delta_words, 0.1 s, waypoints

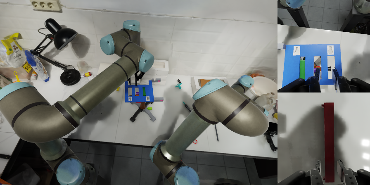R 611 1017 558, 0 100 -1, -12 -1 -99, 36. L -19 718 548, 1 97 -25, -100 0 -3, 27. Camera 1053, 1 83 56, 100 -2 0

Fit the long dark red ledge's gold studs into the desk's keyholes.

R down 5 near 1 tipaway 1 close 1 L right 1 tipaway 0 open 1
